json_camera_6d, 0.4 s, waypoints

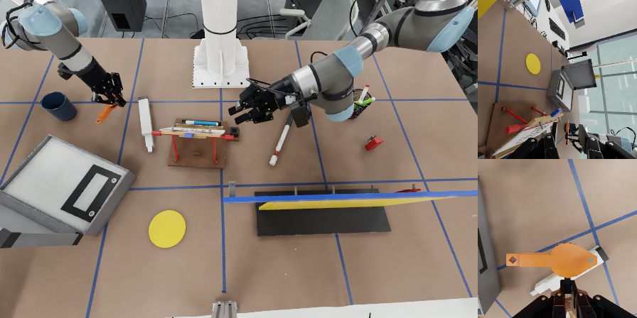R -432 -208 814, 22 46 86, 34 -86 37, 14. L -8 -119 612, -90 37 24, -39 -41 -82, 40. Camera 804, 5 -41 -91
{"right": {"position": [-0.432, -0.208, 0.814], "rotation": [-0.914, -0.214, 0.346, 0.343, -0.863, 0.372], "gripper": 0.014}, "left": {"position": [-0.008, -0.119, 0.612], "rotation": [0.207, 0.831, -0.516, -0.389, -0.414, -0.823], "gripper": 0.040}}

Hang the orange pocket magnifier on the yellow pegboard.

{"right": {"position": [-0.326, -0.237, 0.701], "rotation": [-0.639, 0.029, 0.769, 0.291, -0.916, 0.276], "gripper": 0.000}, "left": {"position": [-0.117, -0.191, 0.610], "rotation": [-0.102, 0.975, -0.195, 0.026, -0.193, -0.981], "gripper": 0.040}}
